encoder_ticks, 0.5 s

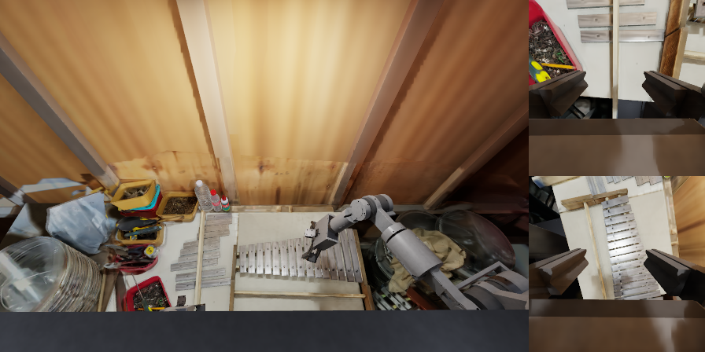R joints 112 -91 -95 -62 23 71 -59, 461 -160 342, 7 29 -95, 98 -22 0, 74. L joints 92 113 -76 -36 49 32 -75, 277 296 160, 25 3 -97, 9 -100 0, 74. Torso joints 381. Base. Camera 107 1 1273, 59 0 -80, 0 -100 0
3320,1007,967,1346,2315,2851,1373,74,3094,3333,1179,1633,2601,2415,1195,74,381,0,0,2048

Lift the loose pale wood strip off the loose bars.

3320,1007,967,1346,2315,2851,1373,74,3094,3333,1179,1633,2601,2415,1195,74,381,15,0,2048
